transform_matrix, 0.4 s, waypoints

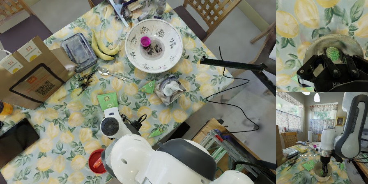R 445 66 25, 0 0 -100, -20 98 0, 42. Camera 364 -5 1060, 13 -14 -98, -73 -68 0
matrix: -0.979 -0.204 0.001 0.445 -0.204 0.979 0.001 0.066 -0.001 0.001 -1.000 0.025; gripper: 0.042

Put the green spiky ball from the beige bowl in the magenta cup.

gripper: 0.000
